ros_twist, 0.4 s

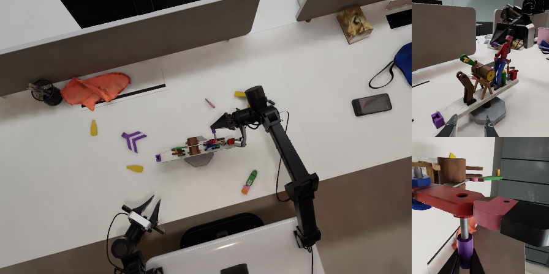R 488 -61 211, 1 94 -33, -3 33 94, 11. L 287 204 210, 70 -71 -3, -71 -70 1, 24. Camera 277 27 1353, 16 -4 -99, -26 -97 0

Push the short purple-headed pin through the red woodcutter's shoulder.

right_twist: {linear: {x: -0.002, y: -0.007, z: -0.002}, angular: {x: 0.00, y: 0.00, z: 0.00}}
right_gripper: {position: 0.000}
left_twist: {linear: {x: 0.000, y: 0.000, z: 0.000}, angular: {x: 0.00, y: 0.00, z: 0.00}}
left_gripper: {position: 0.025}
